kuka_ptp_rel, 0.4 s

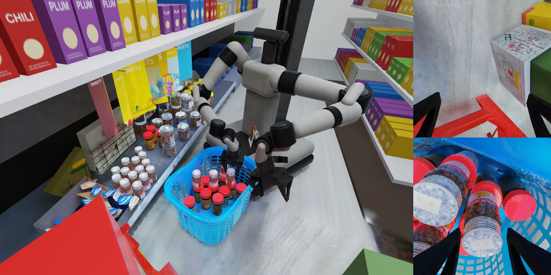R joints -43 5 -72 -92 -56 -54 -81, 281 141 69, 3 2 -100, -65 76 -1, 48. L joints -18 92 -10 -120 -27 -60 -92, 341 422 210, -5 47 -88, -22 86 47, 89. Camera 781 687 761, -45 -69 -56, -84 55 0

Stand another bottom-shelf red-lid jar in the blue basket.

R: PTP_REL {A1 -0.18, A2 -0.29, A3 0.09, A4 -0.03, A5 0.53, A6 1.74, A7 -0.65}
R: GRIP(52.2)
L: GRIP(89.3)
